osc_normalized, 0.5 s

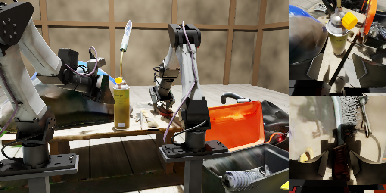R 490 -266 18, 63 4 -78, 6 -100 0, 64. L 259 30 137, 50 -82 -30, -86 -52 -1, 87. Camera -601 72 336, 95 -22 -22, -22 -97 1

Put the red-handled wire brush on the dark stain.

[0.002, 0.002, -0.001, 0.000, 0.000, 0.000, -0.46, 0.001, 0.000, 0.005, -0.004, -0.005, -0.003, -1.00]
